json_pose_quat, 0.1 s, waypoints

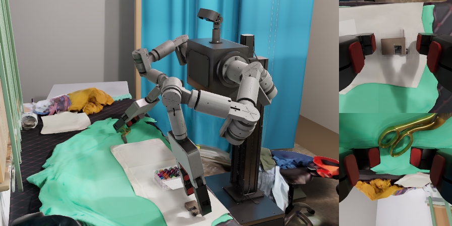R 424 -305 28, 39 -59 -71, 84 54 2, 47. L 337 567 51, -27 -8 -96, 1 100 -9, 106. Camera 856 1679 849, -32 -88 -34, -94 34 0
{"right": {"position": [0.424, -0.305, 0.028], "rotation": [0.337, 0.448, 0.809, -0.177], "gripper": 0.047}, "left": {"position": [0.337, 0.567, 0.051], "rotation": [0.137, -0.009, -0.990, 0.044], "gripper": 0.106}}

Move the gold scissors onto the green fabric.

{"right": {"position": [0.424, -0.306, 0.035], "rotation": [0.334, 0.446, 0.812, -0.174], "gripper": 0.078}, "left": {"position": [0.335, 0.568, 0.051], "rotation": [0.135, -0.003, -0.990, 0.041]}}
